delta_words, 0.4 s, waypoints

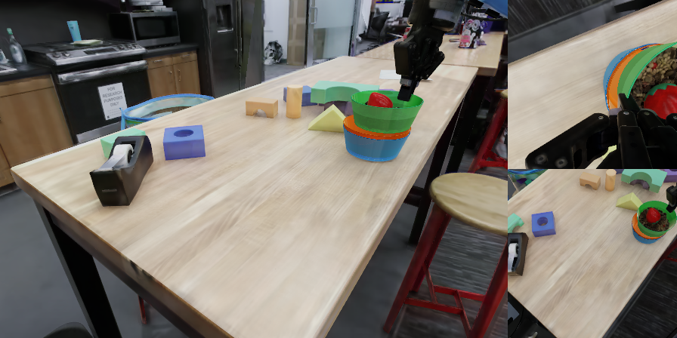R 280 158 567, -19 97 -14, -82 -24 -51, 2. Camera 263, -1 48 88, 100 1 0

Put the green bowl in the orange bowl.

R left 4 down 27 away 8 tipaway 1 tipleft 1 close 2
